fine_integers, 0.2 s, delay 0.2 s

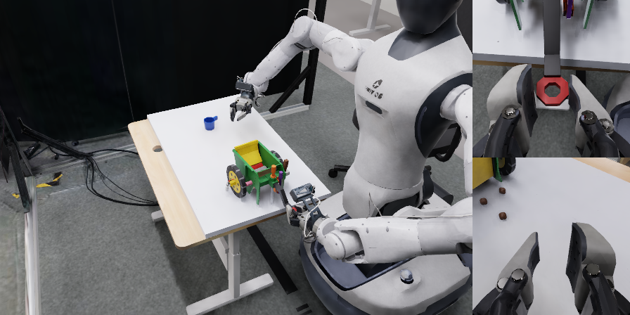R 344 -493 123, 73 65 -21, 67 -75 0, 24. L 370 15 79, 8 -93 -36, -100 -8 0, 27. Camera 880 695 971, -32 -71 -63, -91 41 0
34410,-49261,12310,-20007,-7630,-16228,2394,37014,1512,7908,15481,-14220,10618,2738

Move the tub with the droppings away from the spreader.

34410,-49264,12313,-20000,-7622,-16219,2426,36993,1819,7906,15482,-14216,10616,0
